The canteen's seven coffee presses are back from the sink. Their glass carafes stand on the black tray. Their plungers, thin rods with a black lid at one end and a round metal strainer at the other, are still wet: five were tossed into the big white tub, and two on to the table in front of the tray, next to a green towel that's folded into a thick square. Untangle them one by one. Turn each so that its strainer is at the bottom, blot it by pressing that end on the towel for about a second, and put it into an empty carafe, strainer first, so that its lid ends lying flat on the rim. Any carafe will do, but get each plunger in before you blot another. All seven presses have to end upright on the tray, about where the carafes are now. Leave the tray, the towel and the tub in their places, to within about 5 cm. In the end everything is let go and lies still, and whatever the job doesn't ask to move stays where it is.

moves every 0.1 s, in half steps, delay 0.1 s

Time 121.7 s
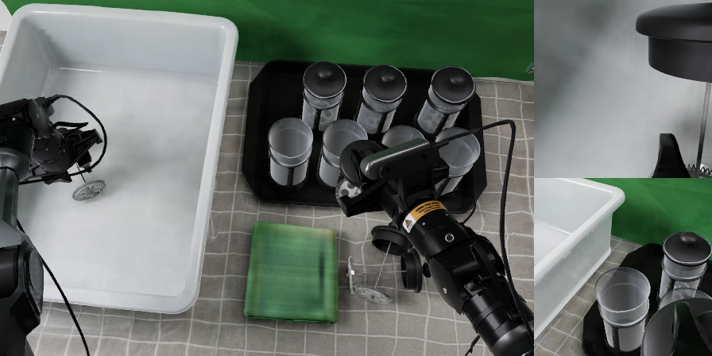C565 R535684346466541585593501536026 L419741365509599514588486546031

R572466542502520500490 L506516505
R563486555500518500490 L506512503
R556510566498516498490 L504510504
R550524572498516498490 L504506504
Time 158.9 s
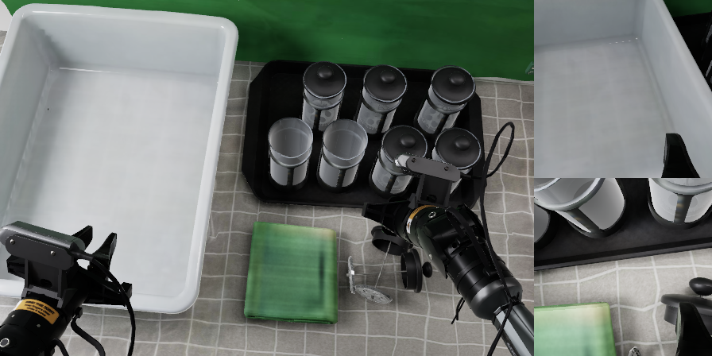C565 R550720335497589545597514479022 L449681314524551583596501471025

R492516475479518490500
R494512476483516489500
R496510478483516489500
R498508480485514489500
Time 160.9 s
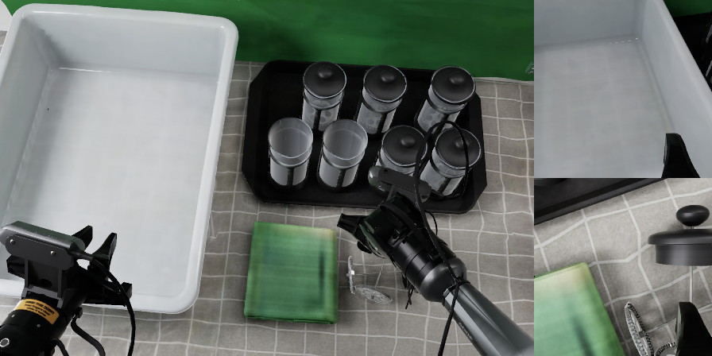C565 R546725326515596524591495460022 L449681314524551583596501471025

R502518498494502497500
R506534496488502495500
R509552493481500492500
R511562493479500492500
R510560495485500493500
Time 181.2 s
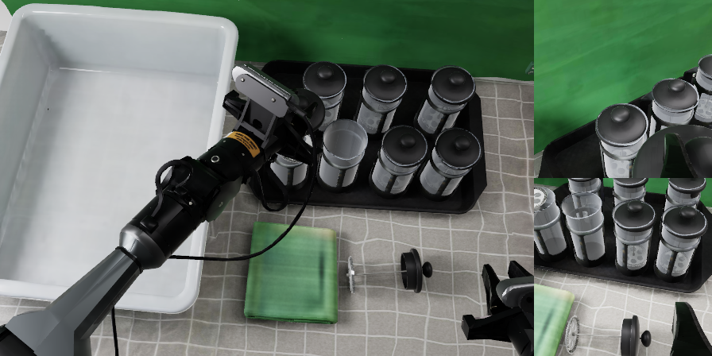C565 R571680302491552585599499511026 L514680362556537574579502439026

L493514531500494498490
L492512529502494496490
L492514527
L494512525
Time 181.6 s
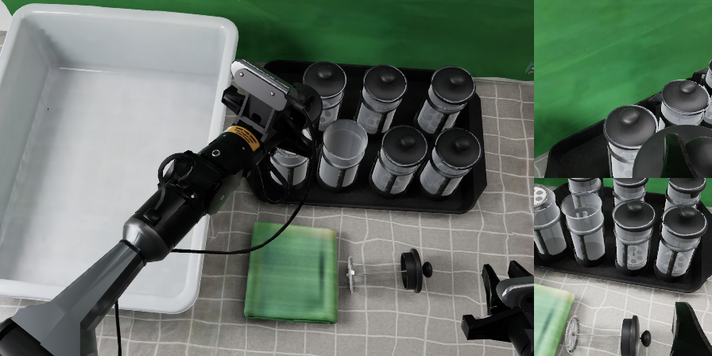C565 R571680302491552585599499511026 L513681366555537575580502440026

L496512520
L497510514
L499508512
L499506512
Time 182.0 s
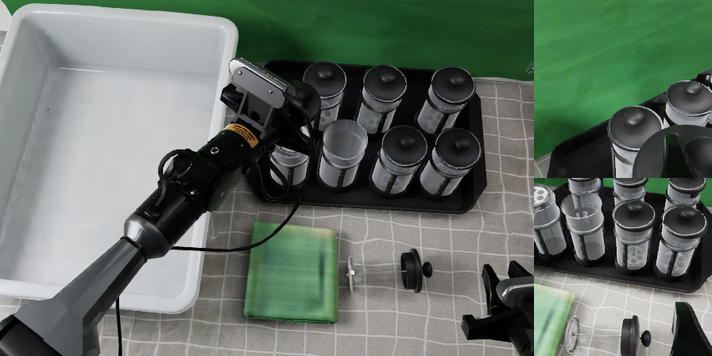C565 R571680302491552585599499511026 L512682367555537575580502441026

L499506512
L499506510
L499504506
hold
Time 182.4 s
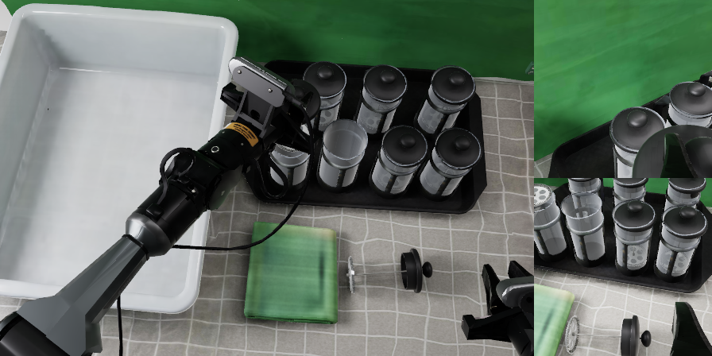C565 R571680302491552585599499511026 L512683368554536576581501441026

hold
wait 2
L500506500
L498512500
L498518500498498502490
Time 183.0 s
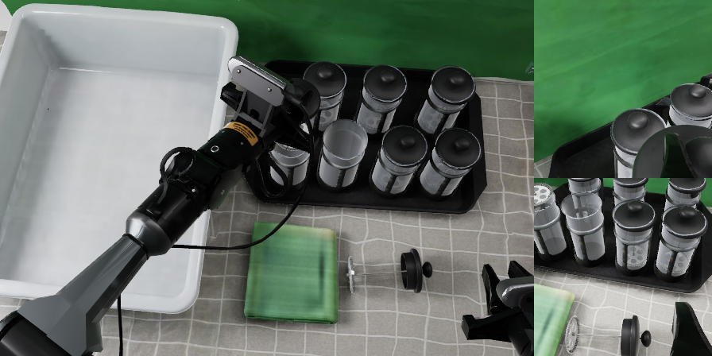C565 R571680302491552585599499511026 L512682368555535576581501441026

L498520500
L498524500
L498526498
L500526498
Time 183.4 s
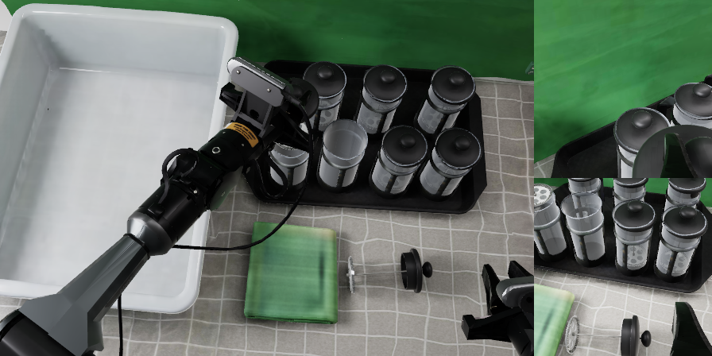C565 R571680302491552585599499511026 L512684369554536577582501442026

L500528498
L500528498
L500526498
L500528498
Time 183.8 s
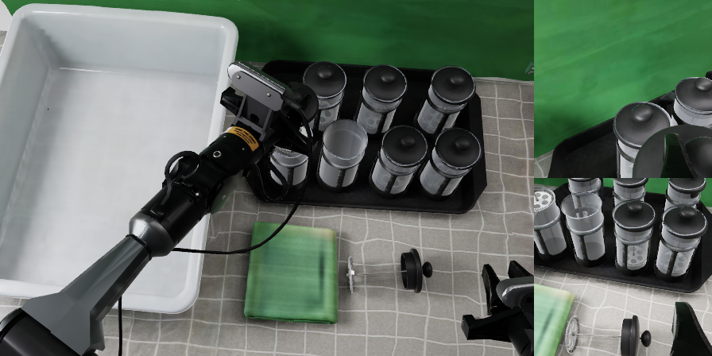C565 R571680302491552585599499511026 L512686369554536576582501442026

L500528498
L500526496
L500526496
L500526496
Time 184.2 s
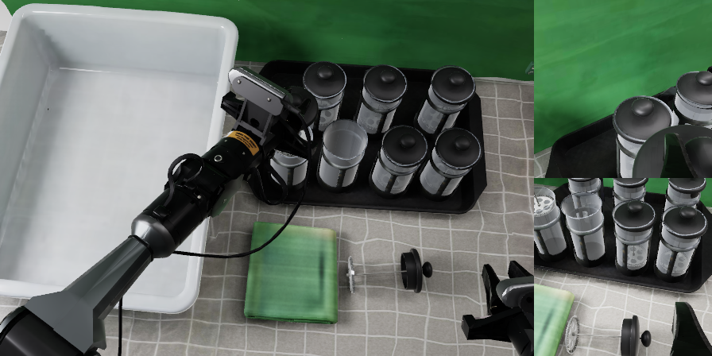C565 R571680302491552585599499511026 L512689369554536576582501442026

L500526498
L498528498
L498528496
L500526496
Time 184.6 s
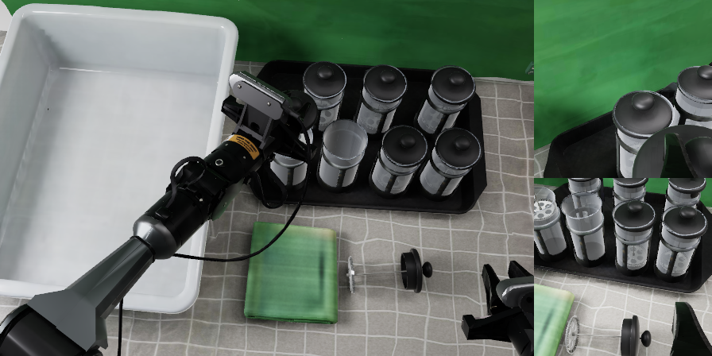C565 R571680302491552585599499511026 L512692369554536576582501442026

L500526496
L500526496
L500526496496500502490
L500528496
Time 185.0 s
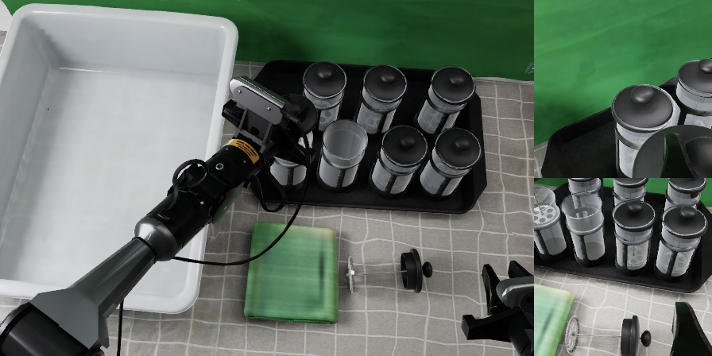C565 R571680302491552585599499511026 L512694369554536576582501442026

L500528496
L500526496
L500528496
L500528496
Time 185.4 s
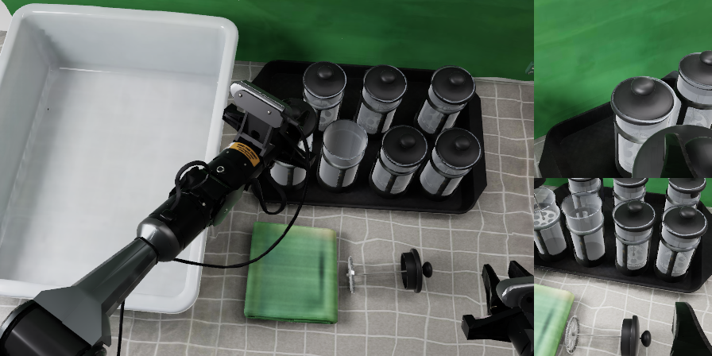C565 R571680302491552585599499511026 L512697369554537576582500442026

L500526496
L500526496
L500526496
L498526498
